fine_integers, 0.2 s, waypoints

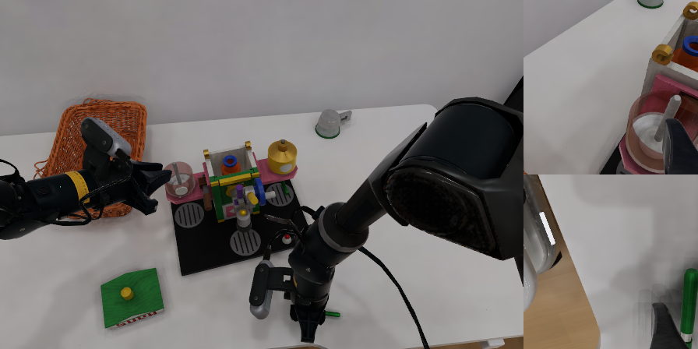R 208 -107 21, -3 -3 -100, 97 -24 -2, 25. L 413 126 189, 58 -65 -49, -75 -66 0, 16. Camera 8 -5 695, 60 -7 -80, -11 -99 0
20783,-10654,2117,24670,19409,-663,2510,41322,12572,18886,21897,-9882,12785,1623

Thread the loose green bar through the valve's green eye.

21273,-10314,1508,24707,19383,-424,2392,41322,12573,18882,21882,-9871,12800,1588
